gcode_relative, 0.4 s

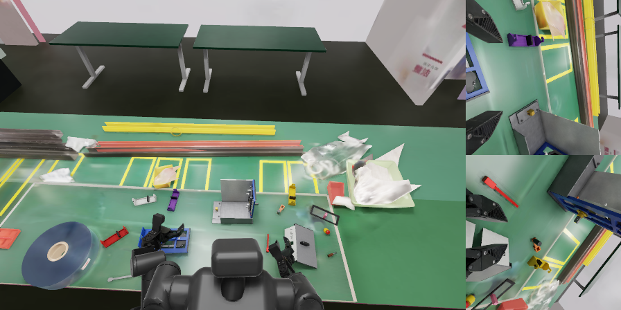R 311 -259 122, 82 -5 -57, 29 -82 49, 39. L 367 324 189, 77 -23 -60, -27 -96 3, 108. Camera -105 0 1324, 64 2 -77, 4 -100 1

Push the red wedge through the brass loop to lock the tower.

T1 G91 G1 X-37.2 Y34.7 Z-30.9 A4.9 B-5.7 C-3.6 S38.1
